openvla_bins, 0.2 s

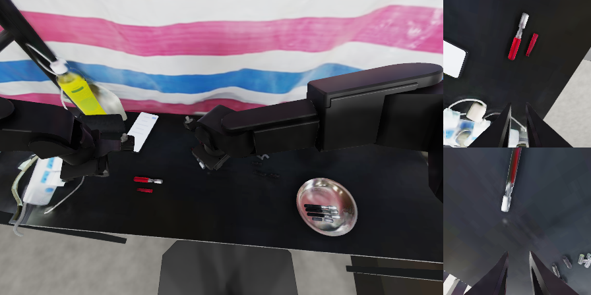R -12 39 538, 0 49 87, 69 -63 36, 24. L -280 54 470, 0 50 87, 24 84 -48, 17. Base. Camera 556, 0 -50 -87

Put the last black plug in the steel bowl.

120 121 133 129 132 134 63 128 128 128 128 128 128 44 128 128 128
